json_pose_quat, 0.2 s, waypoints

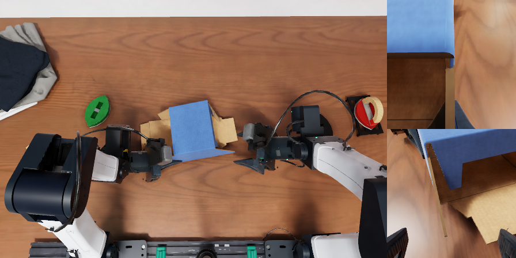R 269 -97 68, 15 82 -55, 98 -20 -3, 76. L 246 74 21, 11 -93 -36, -99 -12 2, 3. Camera 61 32 795, 34 0 -94, 0 -100 0
{"right": {"position": [0.269, -0.097, 0.068], "rotation": [0.312, -0.685, -0.551, -0.361], "gripper": 0.076}, "left": {"position": [0.246, 0.074, 0.021], "rotation": [0.382, 0.621, -0.540, 0.420], "gripper": 0.003}}

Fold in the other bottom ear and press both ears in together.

{"right": {"position": [0.268, -0.084, 0.060], "rotation": [0.311, -0.685, -0.550, -0.361], "gripper": 0.074}, "left": {"position": [0.246, 0.075, 0.021], "rotation": [0.382, 0.620, -0.541, 0.420], "gripper": 0.000}}
